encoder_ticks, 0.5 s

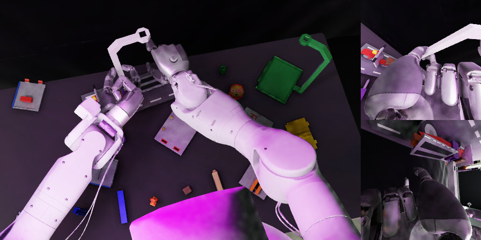R joints 68 -1 1 32 -100 -29 -19, 677 18 97, 56 33 -76, -83 26 -50, 31, tips -50 -74 200, -48 -114 200, -28 -77 98, -6 -78 91, 12 -85 82. L joints 52 -43 28 91 127 -8 1, 596 105 219, 100 7 1, 7 -99 9, 14, tips -43 86 193, -44 108 193, -26 79 99, -6 81 93, 13 87 83. Camera 172 34 1059, 29 -6 -96, -21 -98 0
2826,2037,2060,2409,907,1720,1834,31,-50,-74,200,-48,-114,200,-28,-77,98,-6,-78,91,12,-85,82,2639,1564,2366,3082,3492,1962,2055,14,-43,86,193,-44,108,193,-26,79,99,-6,81,93,13,87,83

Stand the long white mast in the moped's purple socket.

2826,2037,2060,2409,907,1720,1834,31,-50,-74,200,-48,-114,200,-28,-77,98,-6,-78,91,12,-85,82,2633,1567,2361,3071,3485,1962,2041,0,-43,86,193,-44,108,193,-26,79,99,-6,81,93,13,87,83
